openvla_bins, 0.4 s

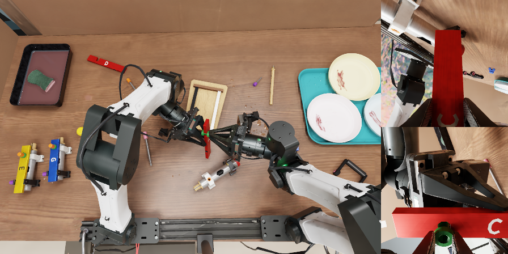R 64 23 659, -93 -22 28, 8 64 76, 16. L 42 40 707, 71 62 33, 38 -73 57, 26. Camera 795, -3 -32 -95

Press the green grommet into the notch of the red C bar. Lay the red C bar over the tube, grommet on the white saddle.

131 123 131 128 132 135 0 127 131 126 125 129 131 0
